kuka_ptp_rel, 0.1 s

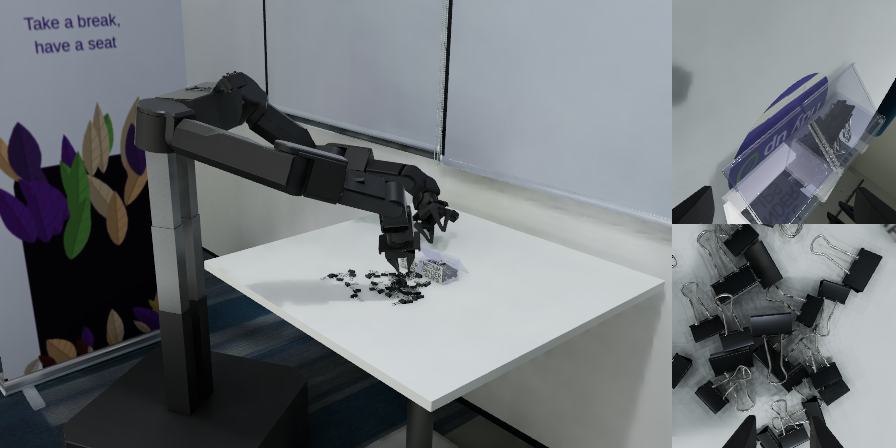R joints -80 9 104 -37 -39 61 14, 583 -56 77, 6 32 -95, 97 22 14, 22. L joints 45 -29 -29 49 113 35 -58, 598 263 58, 40 -72 -56, 62 -24 75, 60. Camera 987 -1670 802, -32 88 -34, 94 34 0

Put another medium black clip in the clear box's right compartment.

R: PTP_REL {A1 0.07, A2 -0.21, A3 0.55, A4 0.42, A5 2.37, A6 0.13, A7 -2.59}
R: GRIP(22.3)
L: GRIP(60.5)
